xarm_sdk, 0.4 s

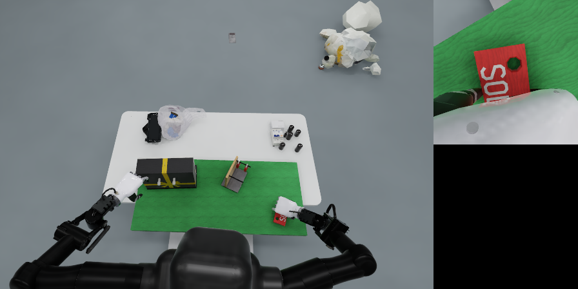R 306 -351 62, -18 5 -98, 46 89 -3, 59, tips -57 102 189, -61 181 203, -63 120 151, -83 124 141, -103 129 132. L 351 311 252, 10 -43 -90, 88 -38 28, 59, tips 35 102 188, 37 193 197, 43 126 147, 64 131 139, 85 135 132. Camera 34 -18 1286, 47 1 -88, 4 -100 1
right.set_servo_cartesian([306.3, -350.7, 62.3, -178.0, -10.3, 152.5])
right.set_gripper_position(546)
right.move_thumb(-56.8, 102.3, 188.6)
right.move_index(-60.8, 180.9, 203.1)
right.move_middle(-63.1, 119.7, 150.6)
right.move_ring(-83.2, 124.5, 140.8)
right.move_little(-103.4, 129.3, 131.8)
left.set_servo_cartesian([350.7, 311.0, 251.8, 162.5, 19.8, 60.5])
left.set_gripper_position(554)
left.move_thumb(34.8, 101.8, 187.6)
left.move_index(36.9, 193.4, 196.7)
left.move_middle(43.0, 126.4, 146.6)
left.move_ring(64.4, 131.3, 139.4)
left.move_little(85.4, 134.8, 132.2)

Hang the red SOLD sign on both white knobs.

right.set_servo_cartesian([300.2, -283.6, 83.0, -182.6, -12.3, 162.0])
right.set_gripper_position(129)
left.set_servo_cartesian([350.8, 311.2, 252.0, 162.4, 19.8, 60.4])
left.set_gripper_position(599)
left.move_thumb(34.9, 102.6, 187.6)
left.move_index(37.0, 192.6, 196.9)
left.move_middle(42.9, 126.4, 146.4)
